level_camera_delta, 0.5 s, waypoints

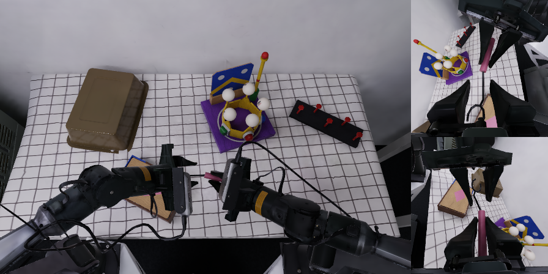R 32 613 170, -66 55 50, 23 -49 84, 14. L -24 612 179, 68 67 30, 6 35 -93, 39. Camera 850, 1 91 41, 100 -1 0

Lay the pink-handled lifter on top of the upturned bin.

R500500500500500500486 L506512501500500500499
